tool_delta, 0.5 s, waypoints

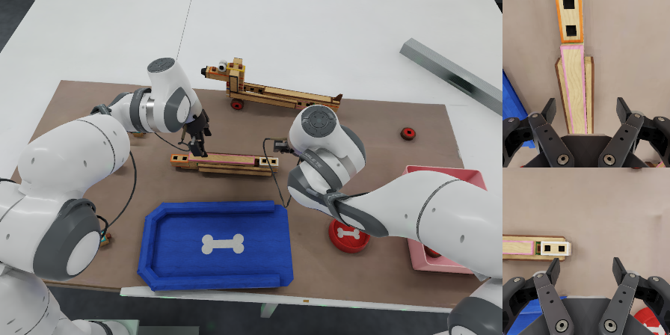R 150 807 541, 1 91 41, 100 0 -3, 74. L -129 867 598, 22 97 -1, 8 -1 100, 82. Camera 975, 2 86 51, 100 -2 0

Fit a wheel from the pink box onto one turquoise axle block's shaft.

R464723484500478498491 L654568472501575499474
